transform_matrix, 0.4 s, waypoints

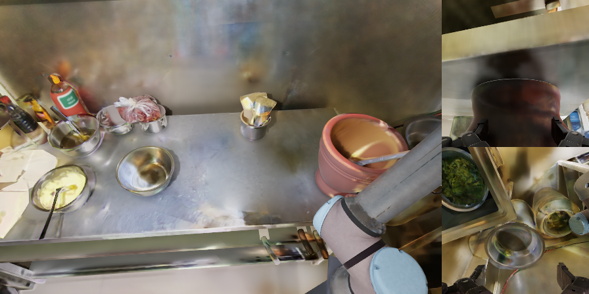R 375 -286 487, 50 -1 -87, -2 100 -3, 87. L 425 197 69, -15 88 -46, -99 -17 1, 79. Camera -225 551 866, 59 22 -78, 33 -94 -2
right matrix: -0.865 -0.017 0.501 0.375 -0.027 1.000 -0.014 -0.286 -0.501 -0.025 -0.865 0.487; gripper: 0.087
left matrix: 0.069 -0.986 -0.150 0.425 -0.450 -0.165 0.878 0.197 -0.890 0.008 -0.455 0.069; gripper: 0.079

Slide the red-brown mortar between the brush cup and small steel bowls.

left matrix: 0.075 -0.985 -0.156 0.421 -0.443 -0.173 0.880 0.219 -0.893 0.003 -0.449 0.071; gripper: 0.078
